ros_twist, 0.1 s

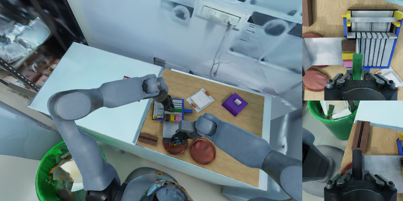R 315 4 123, -17 36 -92, 97 24 -9, 24. L 481 47 157, 9 -45 -89, 97 23 -2, 22. Camera 104 57 1068, 39 14 -91, 33 -95 0

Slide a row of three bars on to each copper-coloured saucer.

right_twist: {linear: {x: -0.030, y: -0.018, z: -0.012}, angular: {x: 0.01, y: -0.08, z: 0.01}}
right_gripper: {position: 0.000}
left_twist: {linear: {x: 0.008, y: 0.001, z: 0.054}, angular: {x: 0.00, y: 0.03, z: -0.03}}
left_gripper: {position: 0.000}
